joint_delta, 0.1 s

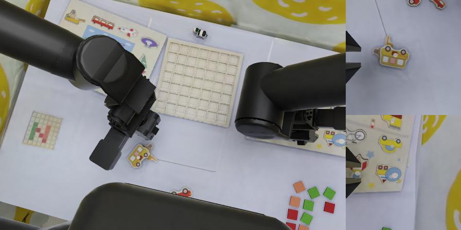R joints -100 -11 143 -108 90 -78 12, 314 -298 78, 8 -62 -78, -99 -13 1, 16. L joints -94 42 -131 -126 -28 -16 -53, 202 107 86, -16 -8 -98, 26 96 -12, 17. Camera 149 20 821, 15 4 -99, 26 -97 0

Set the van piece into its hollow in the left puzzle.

R499500500500500500500501 L542478485495417481526501
